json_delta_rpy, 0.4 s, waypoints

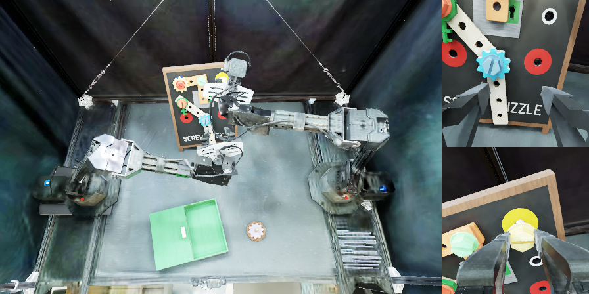R 286 -38 303, 91 10 -41, -1 -97 -25, 23. L 167 -13 180, 90 12 -42, 17 -98 8, 54. Camera -286 -20 962, 44 -1 -90, -1 -100 0

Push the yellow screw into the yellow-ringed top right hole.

{"right": {"position": {"x": 20.5, "y": -0.2, "z": -7.9}, "rotation": {"roll": -0.6, "pitch": -0.5, "yaw": -0.8}, "grip": 0.00}, "left": {"position": {"x": 0.0, "y": -0.2, "z": 0.1}, "rotation": {"roll": 0.0, "pitch": 0.0, "yaw": -0.1}}}
